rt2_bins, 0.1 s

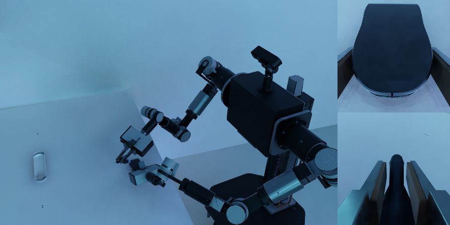R 744 -159 108, 86 37 -36, 46 -85 23, 16. L 660 -145 23, 0 -87 -49, -100 0 1, 56. Base. Camera 1089 1097 1255, -36 -75 -56, -90 43 0

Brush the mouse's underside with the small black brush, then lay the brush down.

0 129 128 129 128 128 128 255 128 128 128 128 128 128 83 128 128 128
